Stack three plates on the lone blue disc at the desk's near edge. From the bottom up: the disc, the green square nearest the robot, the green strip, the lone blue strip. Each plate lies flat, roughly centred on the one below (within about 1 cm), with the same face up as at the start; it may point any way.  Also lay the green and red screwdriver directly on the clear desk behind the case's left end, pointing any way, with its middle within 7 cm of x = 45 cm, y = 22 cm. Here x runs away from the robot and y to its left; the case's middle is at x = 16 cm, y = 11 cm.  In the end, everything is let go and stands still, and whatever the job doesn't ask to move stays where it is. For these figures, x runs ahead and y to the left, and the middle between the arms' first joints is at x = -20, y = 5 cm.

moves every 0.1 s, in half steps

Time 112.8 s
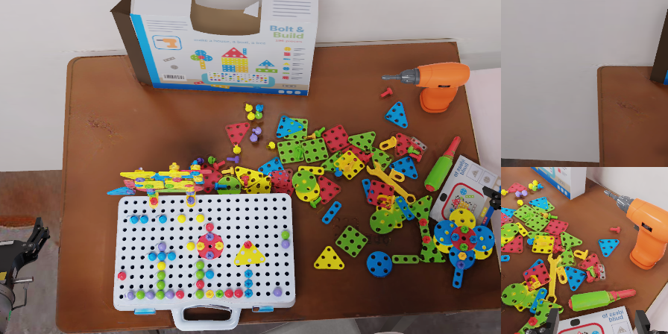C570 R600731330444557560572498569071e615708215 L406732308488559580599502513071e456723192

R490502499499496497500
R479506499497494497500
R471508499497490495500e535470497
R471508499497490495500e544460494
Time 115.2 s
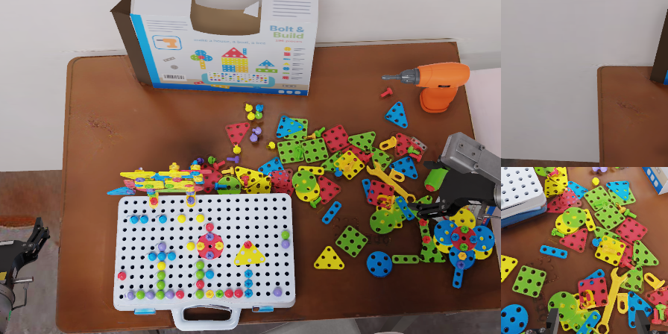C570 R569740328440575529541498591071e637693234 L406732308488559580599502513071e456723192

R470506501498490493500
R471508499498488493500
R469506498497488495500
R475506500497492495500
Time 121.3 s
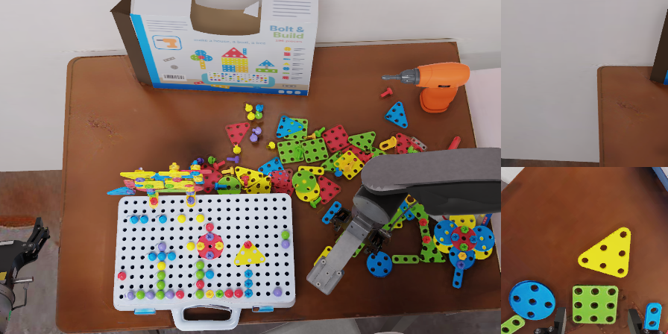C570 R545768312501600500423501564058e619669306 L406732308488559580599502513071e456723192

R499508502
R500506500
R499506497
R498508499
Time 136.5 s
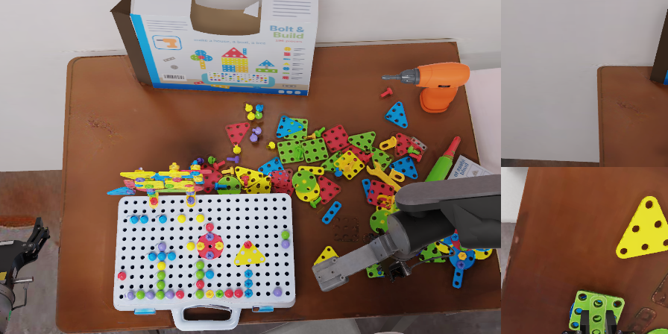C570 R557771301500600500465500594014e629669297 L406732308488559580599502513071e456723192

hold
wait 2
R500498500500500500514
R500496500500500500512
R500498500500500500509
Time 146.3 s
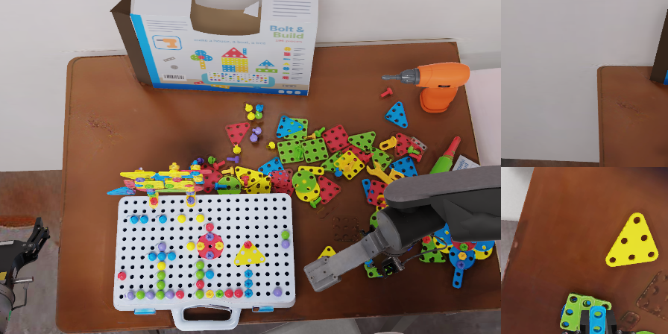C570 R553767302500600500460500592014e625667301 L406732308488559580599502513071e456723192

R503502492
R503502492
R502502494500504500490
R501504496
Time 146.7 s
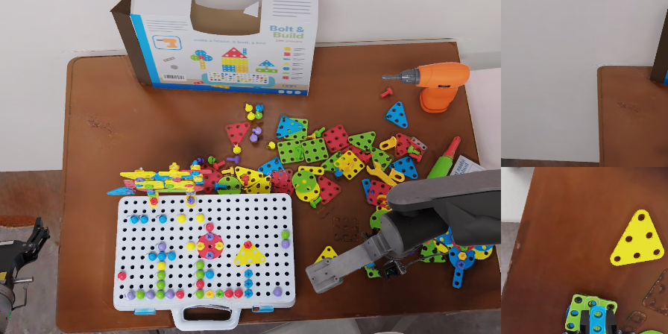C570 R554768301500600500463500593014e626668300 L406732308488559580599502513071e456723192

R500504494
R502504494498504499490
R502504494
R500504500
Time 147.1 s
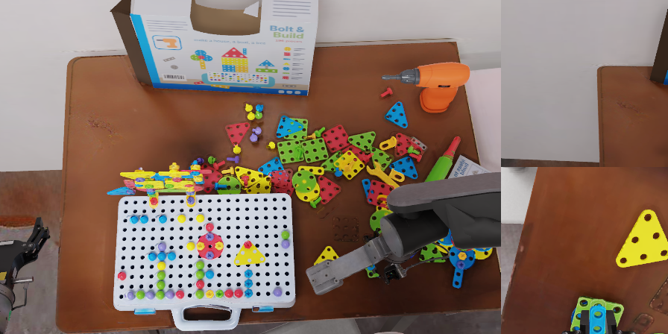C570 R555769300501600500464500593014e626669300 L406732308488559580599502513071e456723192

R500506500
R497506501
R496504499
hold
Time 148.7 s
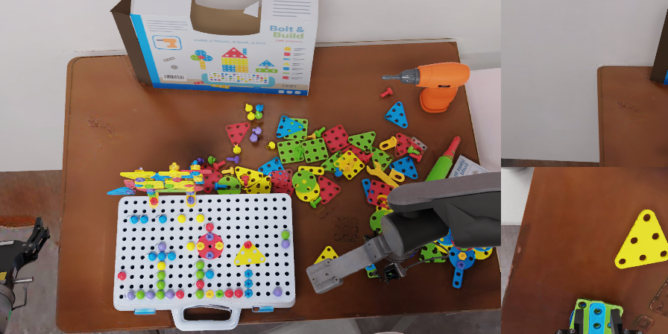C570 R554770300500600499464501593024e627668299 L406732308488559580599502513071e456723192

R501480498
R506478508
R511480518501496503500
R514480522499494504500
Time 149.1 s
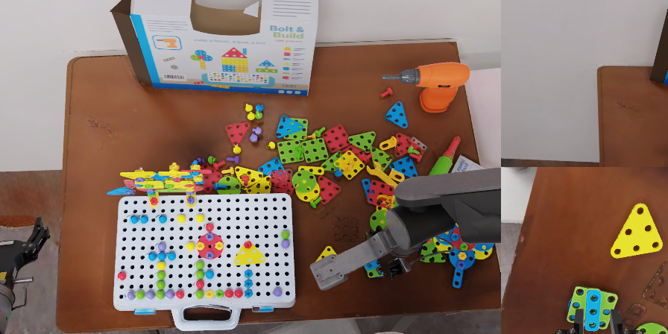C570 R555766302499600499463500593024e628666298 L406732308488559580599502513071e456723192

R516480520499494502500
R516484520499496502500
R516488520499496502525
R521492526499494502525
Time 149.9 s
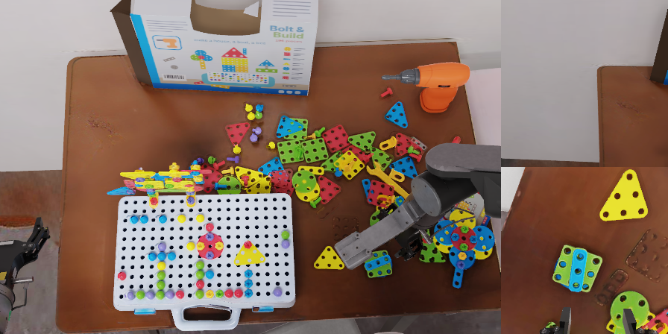C570 R561761310495600495453502588048e634661292 L406732308488559580599502513071e456723192

R523494525499494504500
R521494524
R519494525499496502500
R519494525497492503500
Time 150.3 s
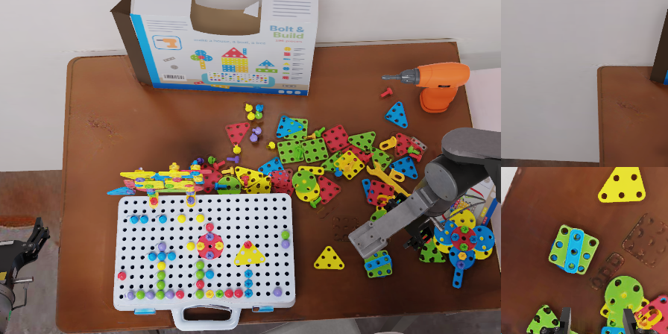C570 R565760314493599493449503586048e636659290 L406732308488559580599502513071e456723192

R522494528497494501500
R522496528499496502500
R518496527499494504500
R520496528499494502500
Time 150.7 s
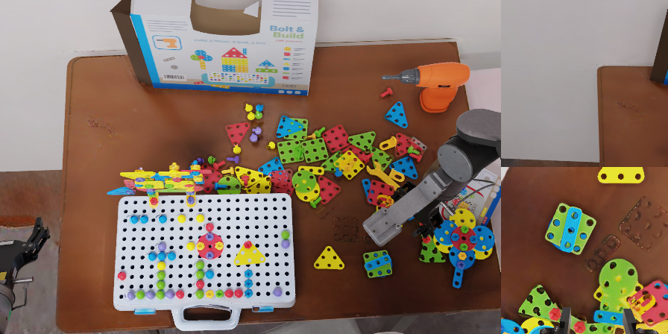C570 R568759318491599490445503583048e637659288 L406732308488559580599502513071e456723192

R520494528499494502500
R519494525499494504500
R521496526499494504500
R521498526497494501500
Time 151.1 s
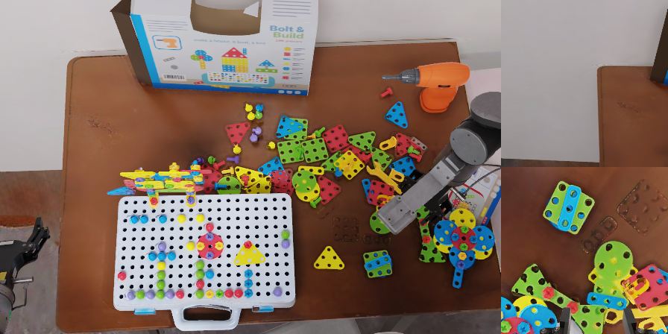C570 R572758324489599488440503580048e638658288 L406732308488559580599502513071e456723192

R521498526497494501500
R516498527499494504500
R518500527499494504500
R519500525497494503500
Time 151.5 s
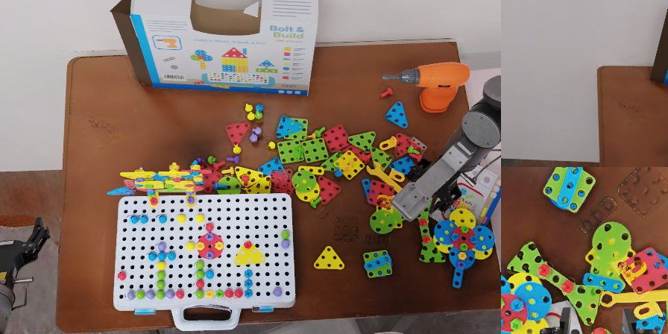C570 R576758329488598486436503576048e637658288 L406732308488559580599502513071e456723192

R519498525497494503500
R517498525499494504500
R517498525499494502500
R517500525497494501500
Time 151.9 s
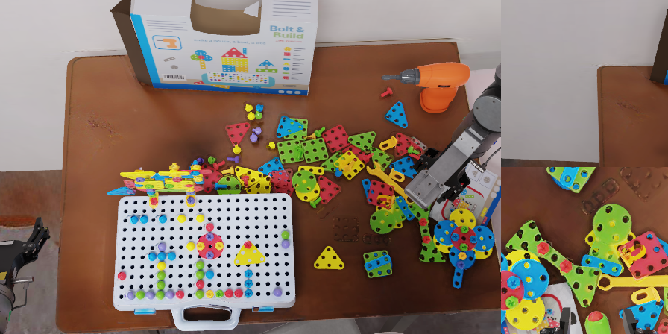C570 R579757333486598483432503573048e636658290 L406732308488559580599502513071e456723192

R517500525497492503500
R519498525497492503500
R519498525497494503500
R516500527499494504500
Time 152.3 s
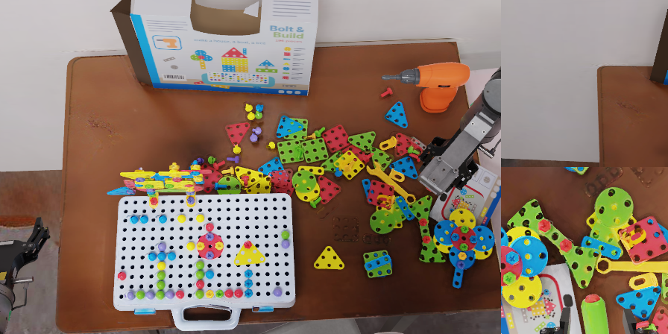C570 R583757338485597480428502569048e635659292 L406732308488559580599502513071e456723192

R519500525499494504500
R518500523497494501500
R518500523497494501500
R516500522497492503500
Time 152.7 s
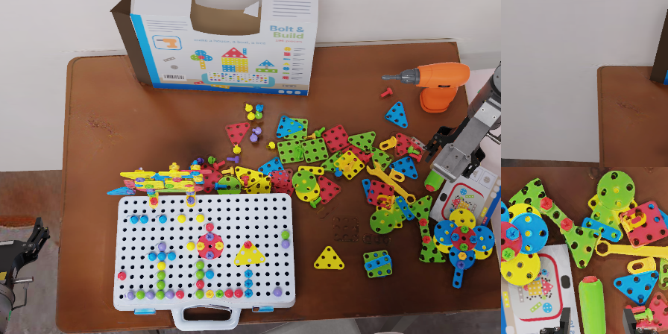C570 R586757343484596478424502565048e633659294 L406732308488559580599502513071e456723192

R518500523497494503500
R516502520497494501500
R515502518499494502500
R513500517499496502500
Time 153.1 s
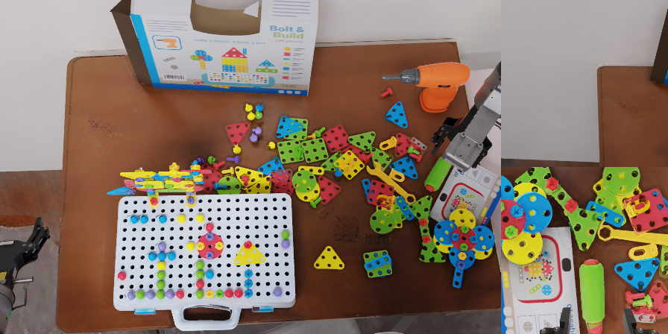C570 R589756347483596476421501561048e630660297 L406732308488559580599502513071e456723192

R512500515497496501500e486490516
R511502512e484488518
R512500515500496500500
R510498514
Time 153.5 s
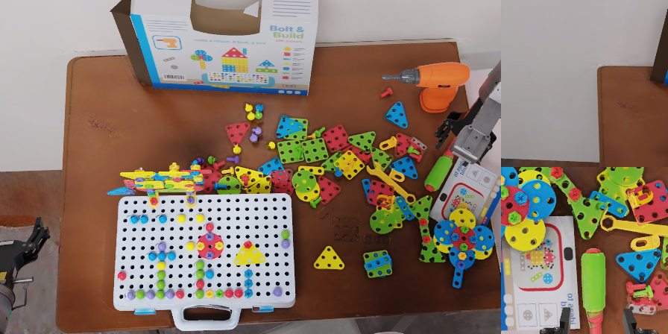C570 R591756349482595475419501559048e628658300 L406732308488559580599502513071e456723192

R507500511499498502500
R506502506
R509502505498498499500
R507502504497496501500e485488514
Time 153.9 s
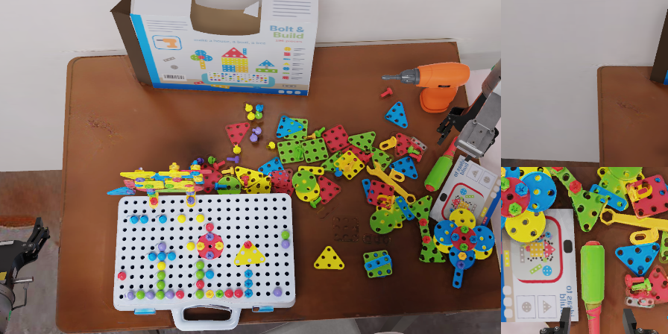C570 R592756351481595474419500558048e627658301 L406732308488559580599502513071e456723192

R507502504e485486514
R509500509
R508500509500498500500
R506500506
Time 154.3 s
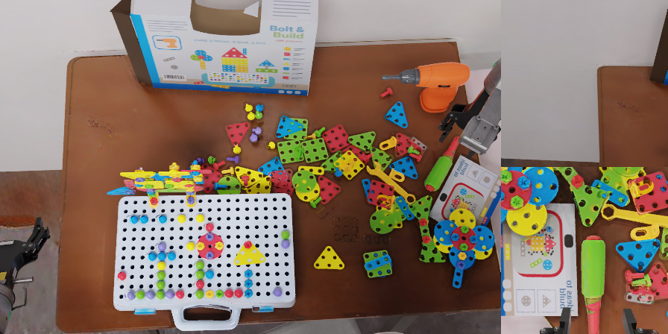C570 R593756352481594473418500557048e624657303 L406732308488559580599502513071e456723192

R507502504498498499500
R507502504e485490514
R507504504498498499500e485490514
R510500508
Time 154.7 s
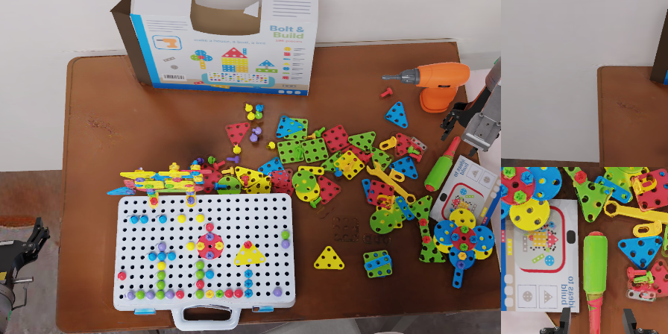C570 R594756353481594472417500556048e622656305 L406732308488559580599502513071e456723192

R506500506499498502500
R506500502
R504502499
hold
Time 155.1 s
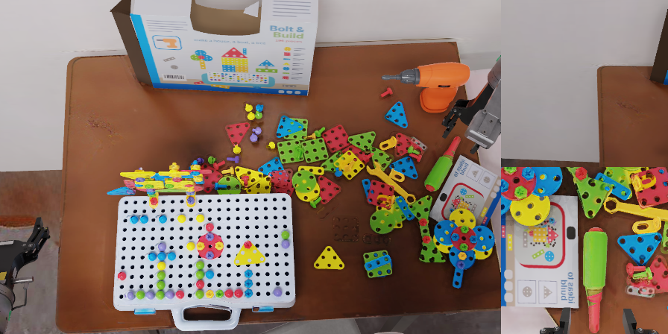C570 R595756354481594472417500555048e621656306 L406732308488559580599502513071e456723192

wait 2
R496512492
R492520487500498500500
R492516487
R494518487
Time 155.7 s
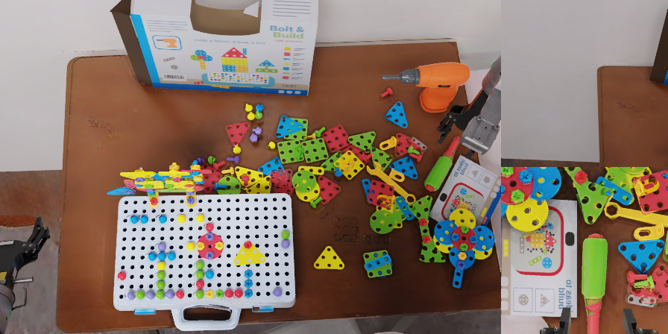C570 R593759353481594472416499554048e621657306 L406732308488559580599502513071e456723192

R494522487
R493526483
R493526483
R496518486
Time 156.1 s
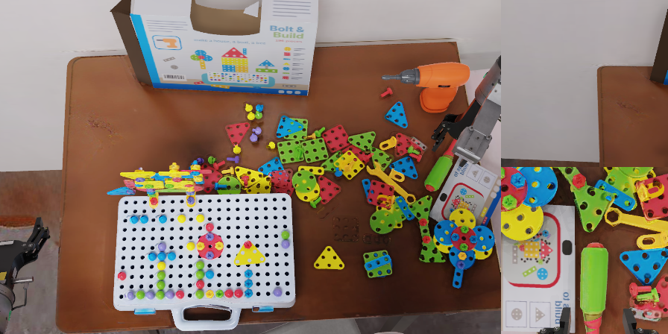C570 R591763350481594472416499554048e621658306 L406732308488559580599502513071e456723192

R497520489499498497500 L505498497500502500500
R497526491 L508498494501506503500
R493528489 L509498492501506503500
R498520493 L515498488501510503500
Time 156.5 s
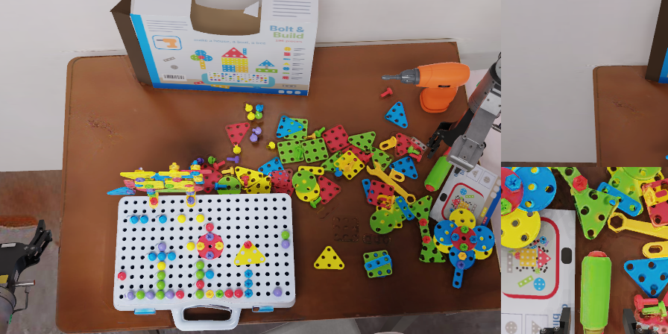C570 R590768348482594471416500554048e620659306 L408732308491558581600503510071e456722190

R499512496 L523494487503514505500
R501510496 L523494482502514507500
R501508498 L518496485501510503500
R501504498500500500467 L517498487501510503500
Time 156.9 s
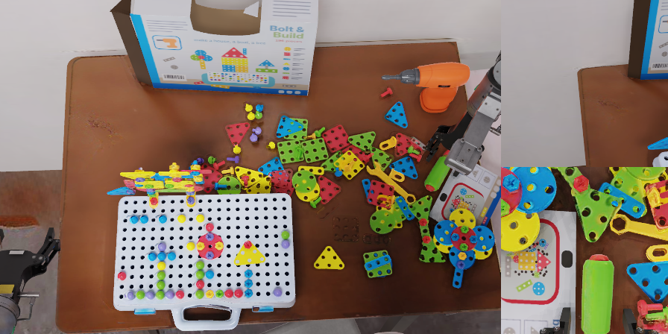C570 R590769348482594471416500554048e620660306 L412731305495557582600505502071e455721186

R500502500500500500467 L522496486501514504500
R500502500500500500478 L525494483501516504500
R500500500500500500489 L523494482502514507500
R500500500500500500489 L520496484503512505500
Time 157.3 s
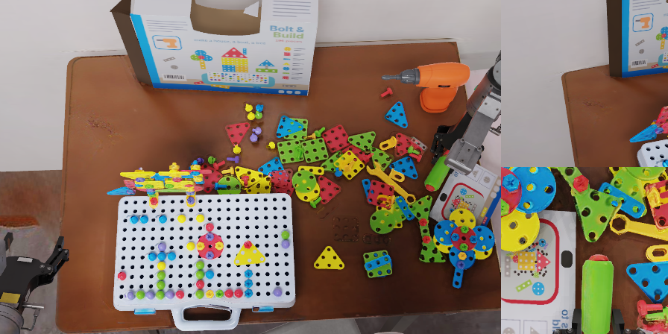C570 R590769348482594471416500554027e620660306 L417729302503555583599509491071e455718180

R500496500500500500489 L523496482503514505500
R500492500 L523494482503514505500
R500488500 L525496483501514504500
R500486500 L525496483501516504500
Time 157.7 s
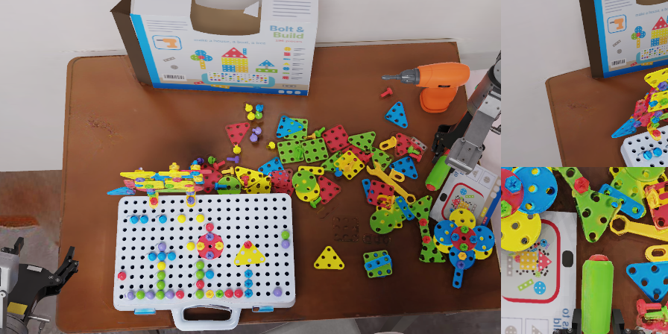C570 R590768348482594471415501553027e620660306 L421728299508554584598512482071e455717176

R500486500 L522494484503514505500
R498480499 L520496484503514505500
R496474499 L525496483503514505500
R496470501500502500490 L525494483501514504500
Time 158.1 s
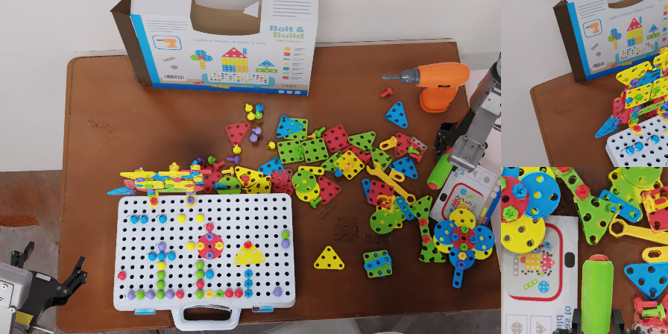C570 R590764347483594470416501554027e622658305 L427727296516553584594517471071e455714172

R496468501 L527494482501516504500
R496470501 L520494484503514505500
R489474496499506502490 L520496484503512505500
R479478493500510500490 L522496484503514505500
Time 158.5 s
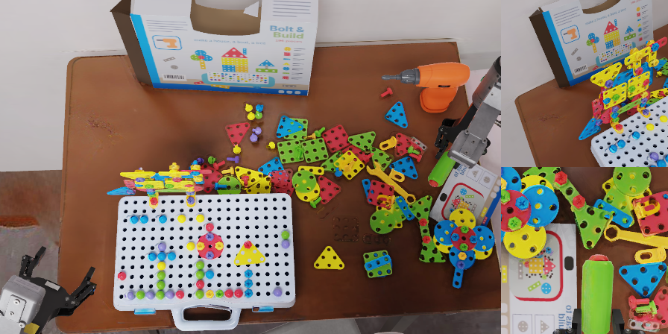C570 R589759347482594471418502557027e624656303 L431726293523552583590521462071e454712169

R478478491498508499490 L524494485501514504500
R476476490497508501490 L522496484501514504500e485476476
R478478491498508499490 L524494485503514505500e482472473
R477482488498508499490 L520498484500512506500
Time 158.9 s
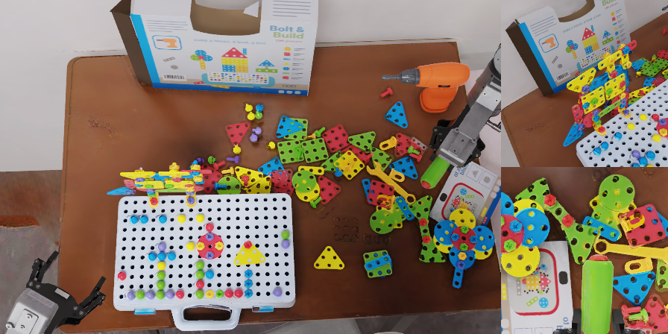C570 R585756344481594470421504562027e626654302 L436724290529551581585524454071e452708165

R473486487498510499490 L520498485501512504500
R473488487498510499490 L521496488503512505500
R473488487498510499490 L518496489503512505500e485478482
R473488487498510499490 L518496489501512504500e479472482
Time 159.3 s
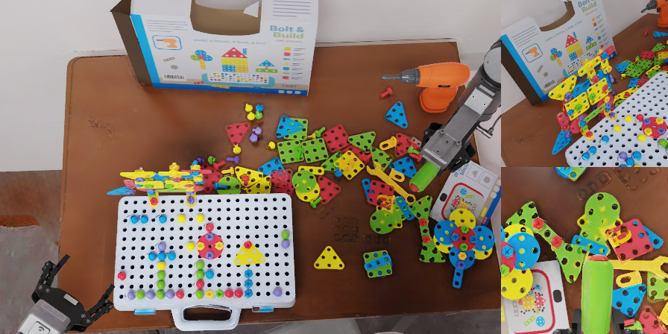C570 R581754342481593470426506567027e627654301 L440723288534551579581527448071e451706163

R473486485498510499490 L517500487501512504500
R479488489498508499490 L515498492501508503500
R479490489497508501490 L516500495499508502500
R477490488496510499490 L518498496501510503500e478478491
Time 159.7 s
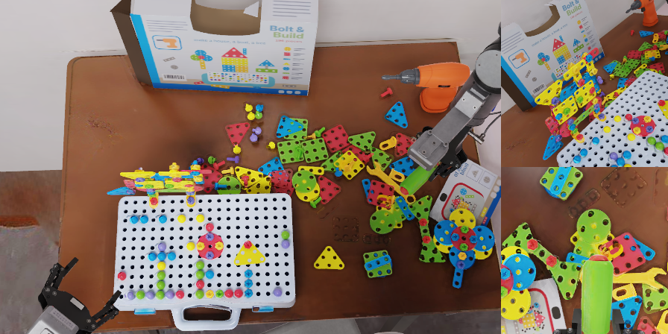C570 R576753339479593469432509573027e628653300 L443723287538551577576530442071e449703161

R475488487496510499490 L520498496503512505500e474474489
R473488487498510499490 L521504494501512504500
R471488486498510499490 L522500497501512503500
R471488486498510499490 L522500497501512503500
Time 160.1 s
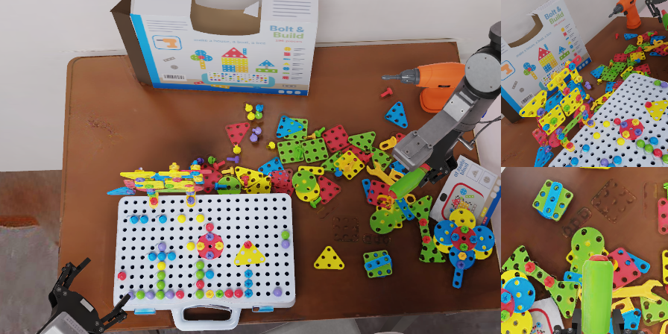C570 R572751336479593469438512577027e628653300 L447723286543551575571532437071e445700160

R478490491498506499490 L515500499501508503500e480482497
R478490491497506501490 L516500501501508504485e475480498
R475488487498510499490 L520504503501512504485
R471488486498510499490 L523502506501512504490
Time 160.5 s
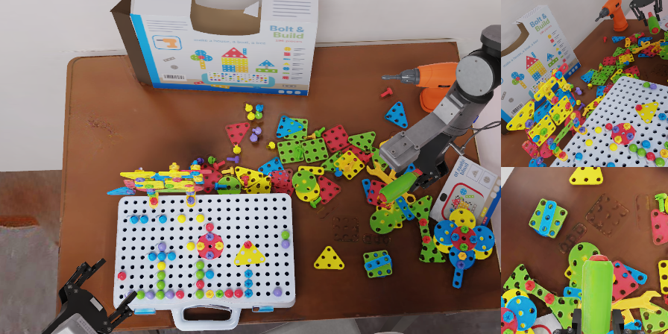C570 R567750333478592469444514581027e628652300 L451723286547551572565535432058e441697160

R471488486498510499490 L519502506501512504500
R473488487498510499490 L522500505503512503500
R471488486498510499490 L522502505503512503500
R478490491498508499490 L515502505501508503500e477486507
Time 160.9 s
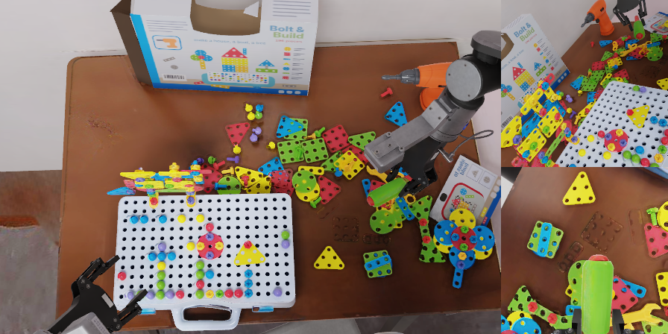C570 R562748330477592468451517585027e628652300 L455723287551551569559537428057e438696162

R478490491498506499490 L515500505501508504500e474484508
R474488489498508499490 L518504504501512504500
R471488486498510499490 L521502507503512505500
R471488486498510499490 L520502509503512505500
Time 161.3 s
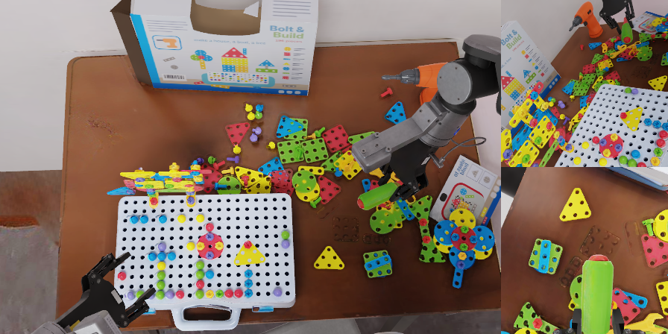C570 R558747328476592468457519588027e628651300 L459723288555552565552540424057e434695164

R471488486498510499490 L522500509503512503500
R471488486498510499490 L520502509501510503500
R477490488497506501490 L513502506501508503500
R477490488497506501490 L513500506503508505500
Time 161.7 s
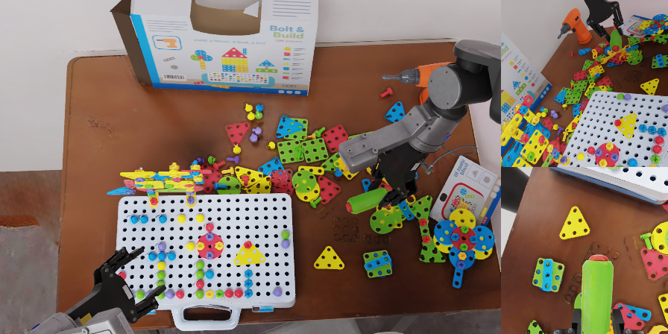C570 R553745325474591468464521591027e627651300 L463724290558553562546542422057e430694168

R475490487498510499490 L516502508503510505500
R472490484499510497490 L522500509503512503500
R471488486498508499490 L520500509503512505500
R471488486498508499490 L518502508501512504500e476492521
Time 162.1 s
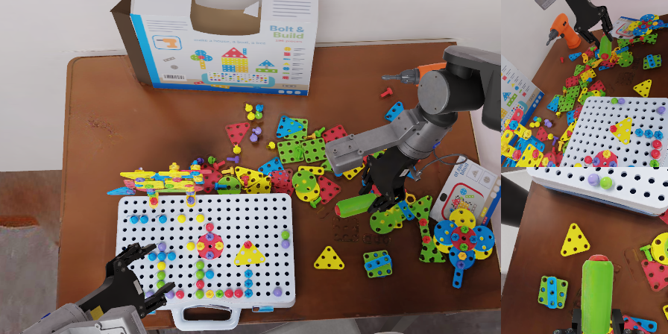C570 R548744322473591469472524593027e626651301 L467724291562553558538544419057e427694171

R473488487496510499490 L521502507501512504500
R479490487498506499490 L515500507503508503500
R479492489498506499490 L515500507503508503500
R473490485496510499490 L516502508501510503500
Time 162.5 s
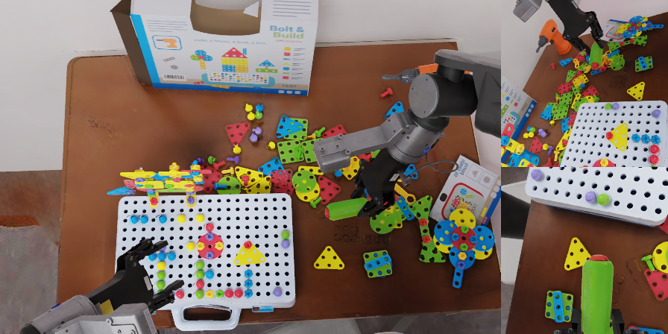C570 R544743320472591469479526594027e625651302 L471724292564554554532546417057e424694175

R473490485498510499490 L518500508503512505500
R474490483498510499490 L518500508503512505500
R474490483496510499490 L520500509503512505500
R472490484496508499490 L520502509503512505500
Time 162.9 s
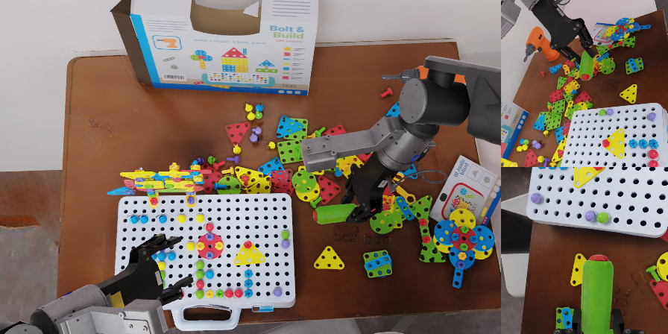C570 R539741317471591469487528595027e624651303 L475725294567556549523548415057e422695180

R477492488498506499490 L515500507501508503500e485494520
R479492487498506499490 L515500507501508503500e485492520
R476490484498508499490 L516502508503510503500
R472490482498510499490 L520502509503512503500
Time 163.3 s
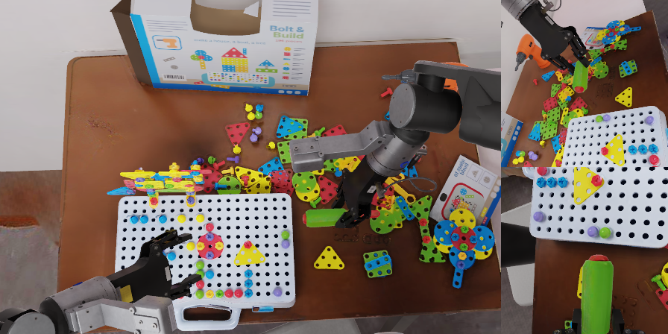C570 R535740314470590470494530595027e623651304 L478725295569556546517549414057e420695184

R472490482496510499490 L520500509503512503500
R474490483496510499490 L520498509503512505500e488500530
R473490485498508499490 L520500509503510505500e486496529
R479492487498506499490 L514500509501508503500
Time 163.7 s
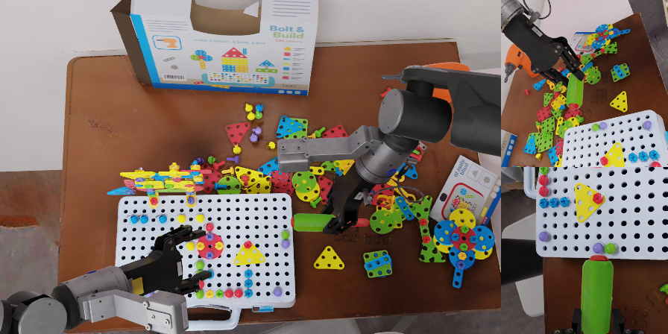C570 R530738311469590470501532595027e621652305 L482725296571558541508550414057e419696190

R479492487498506499490 L515500507501508503500
R475492485496508499490 L518500508503510503500
R472490482496510499490 L520500509503512503500e490498530
R474490483499510497490 L520500509503512503500e487494532
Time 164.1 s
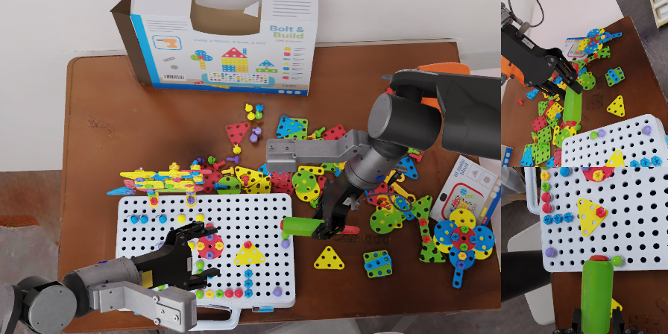C570 R525737309468590470509534594027e619653307 L486726298572558536501552414057e418697195

R475490481498508499490 L518500510503510505500
R474490483496508499490e484486511 L518502508503510505500
R479492487496508499490e484480511 L516500508501508503500
R484492492501506498490 L513500506502508501500e488488523
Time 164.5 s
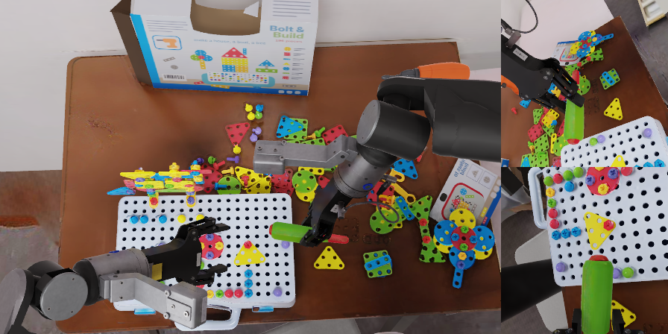C570 R521735306467590470516536592027e617651309 L490726299573560532494553415057e418698200

R482492490500506500490 L511500506501506503500e484482522
R483492488498506499490 L507502504501506504500
R482492490e485480508 L509500505501506503500
R484494491498504499490e482474509 L509500505
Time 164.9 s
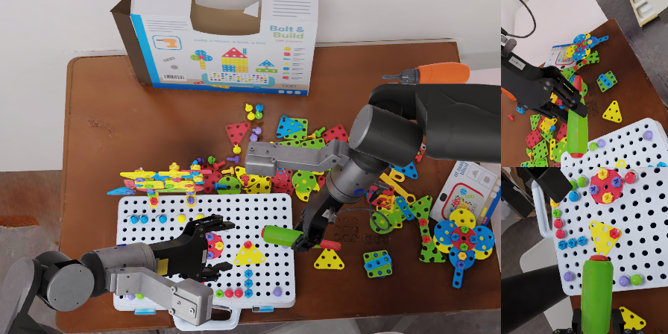C570 R518734304466589470520538590027e615650310 L492726300574561530490553416057e416696204

R487494494 L507500504502504501500e491486516
R489494494501504498490 L508500503501506503500e487482515
R487494494 L503502503
R489496494500504500490 L505500504
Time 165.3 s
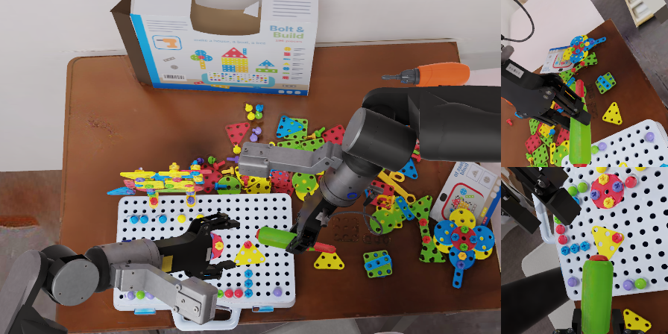C570 R516734303467590471524537590027e612647311 L493726300574561528487554417057e415695206

R489496494e491478503 L505502504500502500500
R491494495500502500490e489474503 L504500501500504500500
R493494496500502500490 L504500501e490484511
R494496498 L503500503e487480508
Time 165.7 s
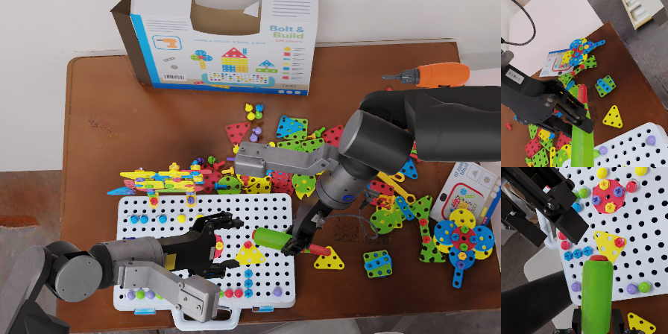C570 R514733302466590472526538589027e610644312 L494726300575561527486554417057e414694208

R495498496 L499502502501502503500
R493496496498502499490 L501500503
R491496495e489480503 L503500503501502503500
R492496497500504500490e489478503 L506500502
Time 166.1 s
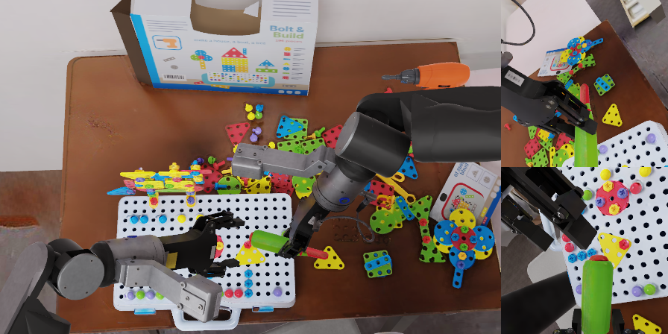C570 R513733301466589471528539588027e609643312 L495726301574562526484554417057e414693209

R492494497 L506500502500504500500
R493496496 L506500502e494488513
R491496495500502500490 L503500503499502502500e492484512
R493496496 L499500502
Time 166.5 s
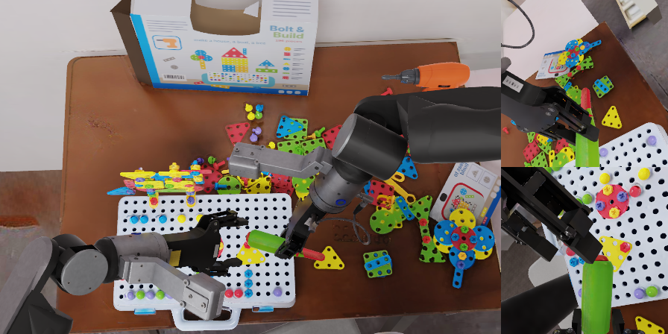C570 R512733301466590472530539587027e608641312 L496726301574562525483554418057e413692211

R497496497
hold
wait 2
L508508503
L515514505
